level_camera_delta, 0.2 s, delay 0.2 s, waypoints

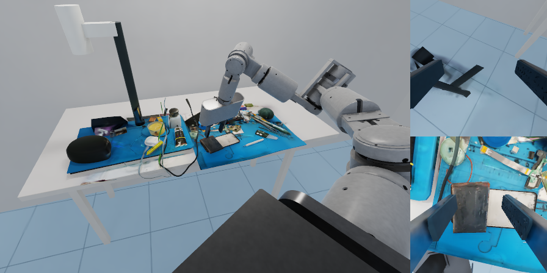R 38 483 655, -16 95 27, 86 0 51, 59. L -654 781 44, -51 67 54, 72 -2 69, 94. Base. Head -43 38. Camera 551, 0 61 79, 100 0 0

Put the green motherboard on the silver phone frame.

R536496579496558506499 L500500500500500500500 B500500500 E502500
